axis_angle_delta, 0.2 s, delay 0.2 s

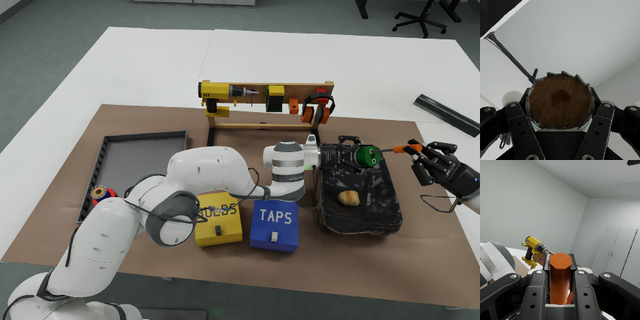R 462 -396 360, 53 82 22, 76 -58 31, 21. L 533 -364 218, 2 -99 12, 81 9 58, 66. Camera 17 7 866, 58 7 -81, 10 -100 -1

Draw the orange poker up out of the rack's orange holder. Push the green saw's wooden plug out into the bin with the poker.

right position: -1.0 -0.3 0.2; rotation: 0.63 -0.71 0.32 1.9; gripper: 0.0
left position: -0.2 -0.1 0.1; rotation: 0.22 -0.90 -0.38 0.6; gripper: 2.5
